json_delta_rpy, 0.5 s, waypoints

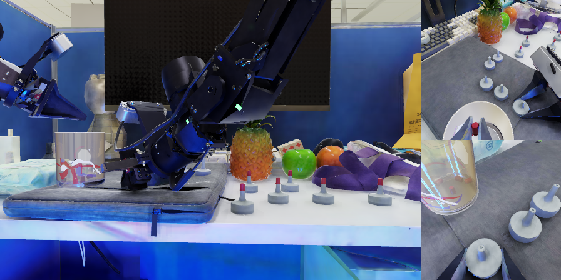R 457 103 32, 60 63 -49, 72 -69 0, 32. L 484 203 141, 53 -74 -41, -81 -59 2, 8. Camera -25 -14 116, 100 -1 -3, -1 -100 0

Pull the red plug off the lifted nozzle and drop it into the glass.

{"right": {"position": {"x": -0.2, "y": -2.5, "z": -2.6}, "rotation": {"roll": -0.4, "pitch": 0.5, "yaw": -0.6}, "grip": 0.50}, "left": {"position": {"x": -0.4, "y": 0.4, "z": -0.9}, "rotation": {"roll": 0.1, "pitch": 0.1, "yaw": 0.1}, "grip": 0.25}}
